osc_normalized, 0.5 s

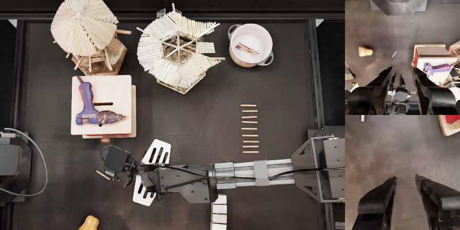R -9 58 46, 10 23 -97, 94 -34 1, 26. L 12 316 246, 1 -26 -97, 100 2 1, 32. Camera -2 -3 871, 16 -1 -99, -1 -100 1

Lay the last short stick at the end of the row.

[-0.059, 0.356, -0.038, 0.171, -0.073, -0.190, 0.11, 0.000, 0.000, 0.000, 0.000, 0.000, 0.000, -0.10]
